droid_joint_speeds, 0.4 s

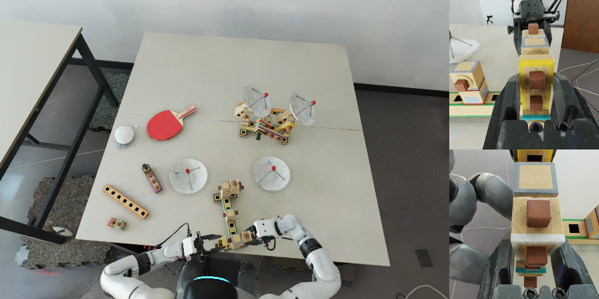R joints -58 -69 78 9 54 -21 68, 222 -89 105, -23 83 -51, 96 27 0, 31. L joints -34 65 -79 -17 -49 -33 -13, 200 -4 125, 27 -96 -1, -96 -27 1, 31. Camera 65 -12 1050, 47 2 -88, 6 -100 1

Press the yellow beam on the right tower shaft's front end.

[0.00, 0.00, 0.00, 0.00, 0.00, 0.00, 0.00, 1.00, -0.02, -0.04, 0.00, 0.00, 0.01, 0.04, 0.03, 1.00]
